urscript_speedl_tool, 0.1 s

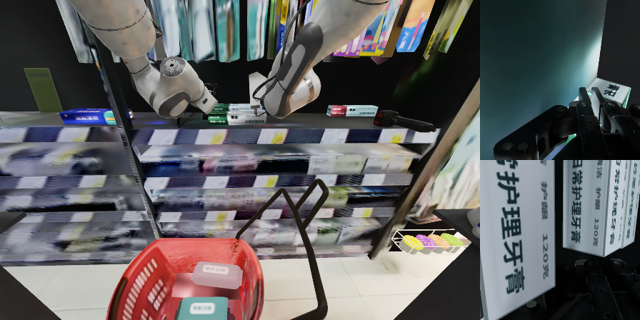R 115 167 825, -13 64 76, -3 -76 65, 7. L -133 178 820, 16 54 83, -2 -83 55, 9. Camera 198, 0 47 88, 100 -1 0

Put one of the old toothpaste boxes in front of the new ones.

speedl(in_tool([-0.001, 0.051, -0.071, -0.26, -0.01, -0.01]), a=5) # right
rq_move(232) # right
speedl(in_tool([-0.007, 0.060, -0.069, -0.19, -0.01, 0.03]), a=5) # left
rq_move(231) # left
